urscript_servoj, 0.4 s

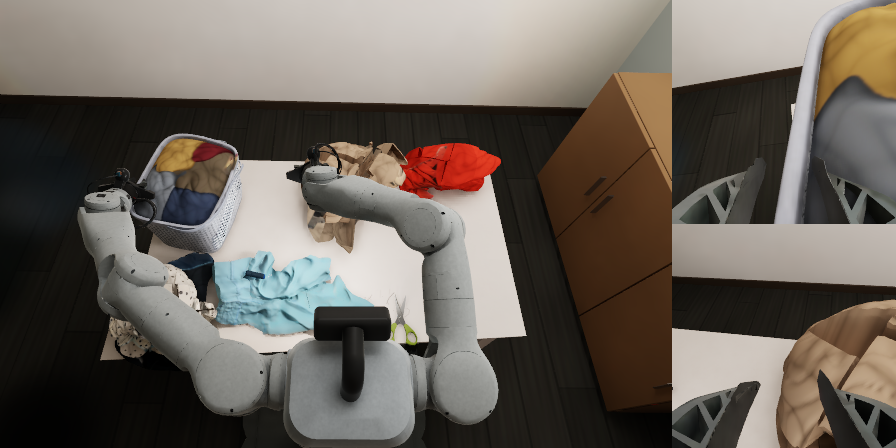R joints -162 93 141 -66 154 3 -36, 651 105 268, 75 19 -63, 17 -98 -9, 41. L joints 176 36 -121 -32 -115 2 -28, 617 628 221, 82 9 -57, -1 -98 -18, 32. Camera -121 36 1251, 50 -1 -87, 1 -100 2
servoj([-2.8261, 1.6259, 2.4593, -1.1495, 2.6914, 0.0445, -0.6288]) # right
rq_move(129) # right
servoj([3.0729, 0.6243, -2.1092, -0.5535, -2.0142, 0.0271, -0.4845]) # left
rq_move(154) # left

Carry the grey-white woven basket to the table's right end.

servoj([-2.9044, 1.8323, 2.5485, -0.9768, 2.8209, -0.0519, -0.8431]) # right
servoj([3.0698, 0.6573, -1.9929, -0.5475, -2.1200, 0.0054, -0.5013]) # left
rq_move(255) # left
